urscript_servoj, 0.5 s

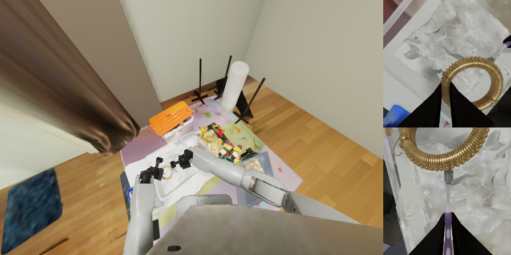R joints -24 -12 68 76 27 -27 58, 372 178 172, -14 38 -92, 93 36 1, 11. L joints -28 5 14 -108 -31 48 46, 331 326 199, 36 -12 -93, -31 -95 0, 13. Torso joints -345. Base. Camera 160 62 1035, 55 3 -83, -1 -100 -4
servoj([-0.4194, -0.2030, 1.1954, 1.3182, 0.4740, -0.4669, 1.0166]) # right
rq_move(223) # right
servoj([-0.4930, 0.0931, 0.2374, -1.8768, -0.5487, 0.8293, 0.8056]) # left
rq_move(219) # left
set_torso([-0.345])
set_base([0.000, 0.000, 0.0000])

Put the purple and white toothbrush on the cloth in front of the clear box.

servoj([-0.3657, -0.4281, 1.2211, 1.5378, 0.5498, -0.4158, 0.9287]) # right
rq_move(255) # right
servoj([-0.6379, 0.0631, 0.3774, -1.9133, -0.5725, 0.7522, 0.8737]) # left
rq_move(255) # left
set_base([0.000, 0.000, 0.0001])
